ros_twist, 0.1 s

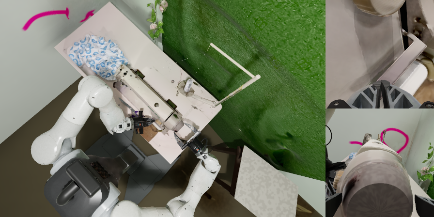R 450 -134 163, 6 100 -3, 97 -5 23, 78. L 376 34 48, 67 -46 -59, -69 -67 -26, 0. Camera 326 -98 1133, 14 13 -98, 69 -72 1

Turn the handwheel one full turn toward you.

right_twist: {linear: {x: -0.005, y: -0.035, z: -0.007}, angular: {x: 0.09, y: 1.49, z: -0.01}}
right_gripper: {position: 0.080}
left_twist: {linear: {x: 0.000, y: 0.000, z: 0.000}, angular: {x: 0.00, y: 0.00, z: 0.00}}
left_gripper: {position: 0.000}
